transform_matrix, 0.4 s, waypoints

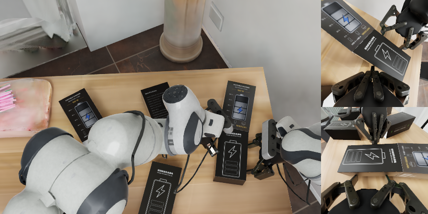R 413 -301 18, 8 60 -79, 99 -16 -2, 88. L 441 -188 36, -11 -38 -92, -88 -38 27, 0. Camera -31 -9 1274, 46 -1 -89, -2 -100 0
right matrix: 0.142 0.987 0.080 0.413 0.780 -0.162 0.604 -0.301 0.609 -0.023 -0.793 0.018; gripper: 0.088
left matrix: 0.452 -0.885 -0.115 0.441 -0.841 -0.380 -0.385 -0.188 0.297 0.271 -0.916 0.036; gripper: 0.000

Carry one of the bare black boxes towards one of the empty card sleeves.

right matrix: 0.180 0.979 0.098 0.426 0.731 -0.199 0.652 -0.278 0.658 -0.046 -0.752 0.022
left matrix: 0.406 -0.904 -0.136 0.445 -0.867 -0.334 -0.370 -0.211 0.289 0.268 -0.919 0.036
